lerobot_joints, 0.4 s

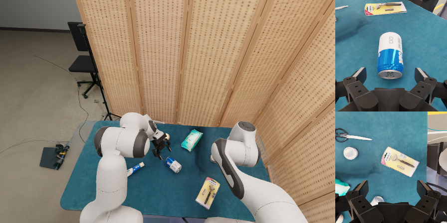R joints -1 -41 -1 -154 0 112 45, 322 -258 312, -3 1 -100, -100 3 3, 85. L joints -3 29 -2 -117 -40 113 103, 464 70 85, -43 -56 -71, -80 60 0, 85. Camera -118 37 1154, 69 4 -73, 10 -99 4
{"right_j1.pos": -0.9, "right_j2.pos": -40.6, "right_j3.pos": -0.9, "right_j4.pos": -154.1, "right_j5.pos": 0.2, "right_j6.pos": 111.8, "right_j7.pos": 45.0, "right_grip.pos": 100, "left_j1.pos": -3.5, "left_j2.pos": 28.8, "left_j3.pos": -2.4, "left_j4.pos": -117.4, "left_j5.pos": -39.8, "left_j6.pos": 113.1, "left_j7.pos": 103.0, "left_grip.pos": 100}

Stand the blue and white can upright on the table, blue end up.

{"right_j1.pos": -0.9, "right_j2.pos": -40.6, "right_j3.pos": -0.9, "right_j4.pos": -154.1, "right_j5.pos": 0.2, "right_j6.pos": 111.8, "right_j7.pos": 45.0, "right_grip.pos": 100, "left_j1.pos": -4.9, "left_j2.pos": 30.3, "left_j3.pos": -3.7, "left_j4.pos": -119.3, "left_j5.pos": -41.9, "left_j6.pos": 117.0, "left_j7.pos": 103.9, "left_grip.pos": 100}
